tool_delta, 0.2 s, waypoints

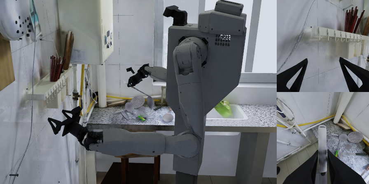R -67 727 2144, -59 69 41, 55 -2 83, 26. L -371 569 1237, -82 -38 44, 47 0 88, 89. Camera 1078, 0 34 94, 100 0 0

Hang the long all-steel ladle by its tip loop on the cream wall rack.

R515385466521506476474 L501500500500499499499
